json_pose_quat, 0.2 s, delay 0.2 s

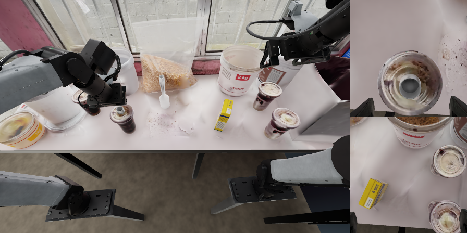R 275 -349 329, 50 1 -87, 1 -100 -1, 98. L 296 185 193, 41 0 -91, 0 -100 0, 71. Camera -87 -20 584, 60 -2 -80, -8 -100 -3
{"right": {"position": [0.275, -0.349, 0.329], "rotation": [0.005, -0.966, -0.005, -0.258], "gripper": 0.098}, "left": {"position": [0.296, 0.185, 0.193], "rotation": [0.001, 0.978, -0.001, 0.210], "gripper": 0.071}}

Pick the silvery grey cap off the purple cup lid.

{"left": {"position": [0.298, 0.185, 0.186], "rotation": [0.000, 0.977, 0.000, 0.211], "gripper": 0.070}}
